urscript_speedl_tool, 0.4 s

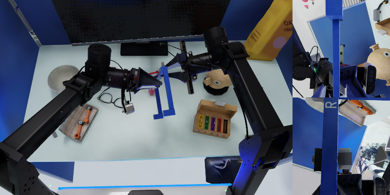R 55 576 392, -92 40 0, 15 33 -93, 16. L 33 551 333, 98 17 -8, -14 94 31, 24. Camera 864, 0 89 46, 100 0 0

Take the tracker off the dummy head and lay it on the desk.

speedl(in_tool([0.000, 0.000, 0.000, 0.00, 0.00, 0.00]), a=5) # right
rq_move(255) # right
speedl(in_tool([-0.001, -0.003, 0.026, 0.00, 0.01, 0.00]), a=5) # left
rq_move(187) # left
